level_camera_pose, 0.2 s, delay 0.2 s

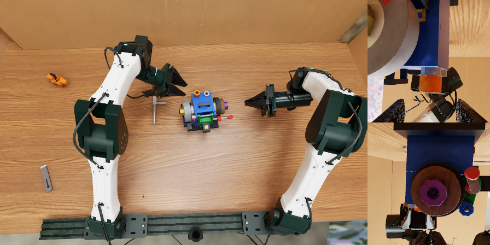R 237 673 341, -95 32 6, -4 5 -100, 0. L 2 634 374, 85 52 -11, 12 2 99, 33. Camera 785, 1 93 37, 100 -1 0
R559668335405532506496505400000 L500658343585552489512502599033

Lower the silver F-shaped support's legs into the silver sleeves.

L501656344586550489512500599034
